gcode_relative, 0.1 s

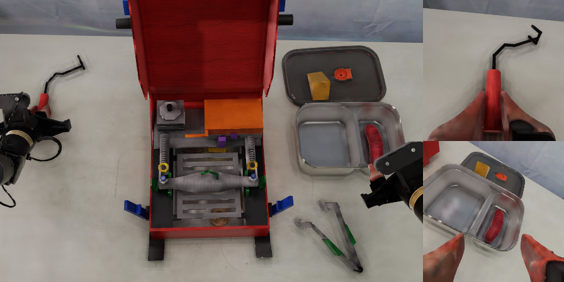R 378 -314 135, 77 11 -63, 37 -88 30, 67. L 533 390 14, 83 -3 -56, 2 -100 8, 18. Camera -5 5 985, 44 1 -90, 3 -100 0

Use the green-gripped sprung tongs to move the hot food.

T1 G91 G1 X-8.3 Y5.4 Z-3.2 A0.7 B0.7 C0.9 S68.3
T2 G91 G1 X0.0 Y0.0 Z0.0 A0.0 B0.0 C0.0 S0.0
